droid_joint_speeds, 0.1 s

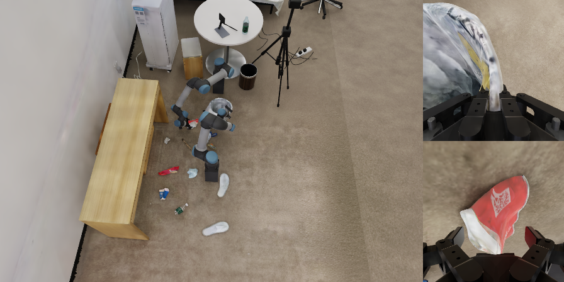R joints -130 -12 53 -92 -89 31, 305 -26 55, -42 -47 -77, 39 -87 31, 85. L joints 65 -65 124 -178 -93 17, -132 14 361, -24 -42 -88, -75 65 -11, 7. Camera -81 1750 3136, 3 -45 -89, -100 -7 0

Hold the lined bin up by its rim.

[-0.01, -0.01, 0.02, -0.01, -0.01, -0.01, 0.00, 0.00, 0.00, 0.00, 0.00, 0.00, 0.00, 1.00]
